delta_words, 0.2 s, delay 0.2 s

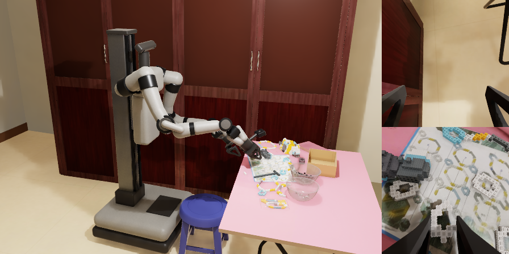R 337 775 1694, 64 72 25, 35 1 -94, 28. L 304 908 2071, 74 67 -12, -33 20 -92, 89. Base. Camera 820, 0 34 94, 100 0 0

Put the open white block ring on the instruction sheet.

R right 28 down 14 away 1 cw 1 close 7 L right 0 tipaway 0
